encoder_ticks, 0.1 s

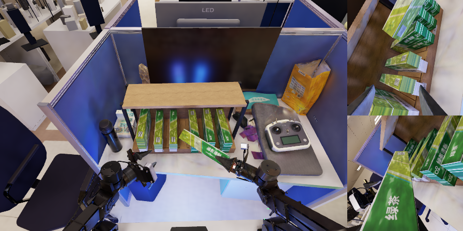R joints 8 60 10 49 -46 54, 260 -131 191, 56 83 -4, 45 -34 -82, 33. L joints -16 43 18 13 22 67, 267 144 193, 72 -67 -21, -49 -26 -83, 58. Camera -84 36 849, 66 1 -75, -1 -100 -3
2138,2735,2167,2609,1524,2660,33,1865,2541,2257,2200,2302,2805,58

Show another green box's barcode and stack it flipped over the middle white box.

2126,2756,2165,2625,1412,2754,22,1893,2570,2234,2275,2418,2909,59
